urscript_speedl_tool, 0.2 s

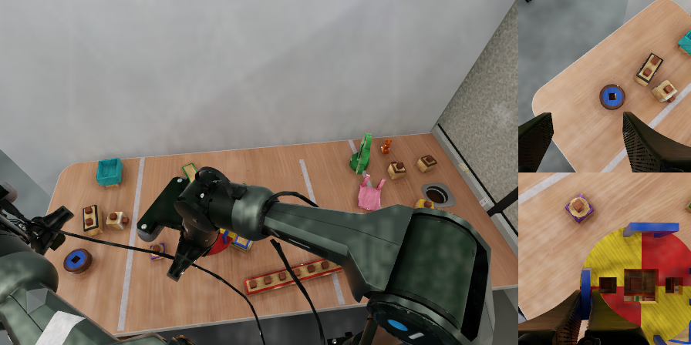R -118 542 231, -24 97 11, 43 0 90, 6. L -365 458 175, -43 86 29, 55 0 84, 58. Camera 657, 0 80 60, 100 0 0

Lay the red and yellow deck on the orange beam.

speedl(in_tool([0.000, -0.002, 0.000, 0.00, 0.00, 0.00]), a=5) # right
rq_move(255) # right
speedl(in_tool([0.000, 0.000, 0.000, 0.00, 0.00, 0.00]), a=5) # left
rq_move(103) # left
